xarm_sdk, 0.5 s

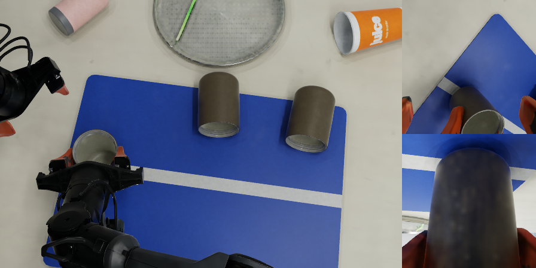R 292 167 84, 75 10 -65, -15 99 -2, 75. L 333 260 175, 24 -19 -95, 59 -75 29, 99. Camera -12 -42 993, 37 4 -93, 11 -99 0
right.set_servo_cartesian([292.2, 167.1, 83.6, -177.9, 49.5, -169.8])
right.set_gripper_position(640)
left.set_servo_cartesian([332.7, 259.8, 175.0, 162.9, -4.0, 39.3])
left.set_gripper_position(845)

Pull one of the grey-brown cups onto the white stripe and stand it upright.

right.set_servo_cartesian([291.0, 168.3, 81.6, -178.9, 49.1, -170.1])
right.set_gripper_position(510)
left.set_gripper_position(846)
